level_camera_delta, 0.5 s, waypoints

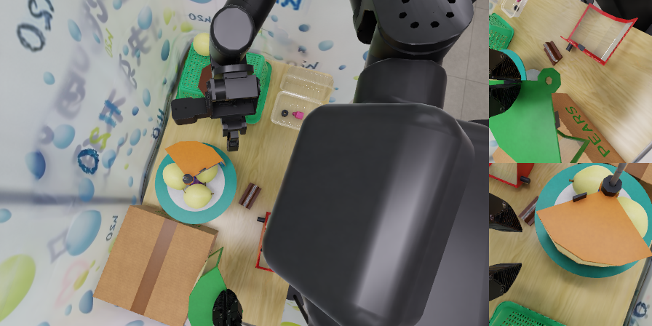R -40 699 178, -8 99 -15, -16 14 98, 39. L -40 639 -216, -7 89 45, -92 11 -37, 5. Camera 973, 0 99 16, 100 0 0

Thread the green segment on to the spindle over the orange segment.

R590595576502545490501 L476397602531545506495
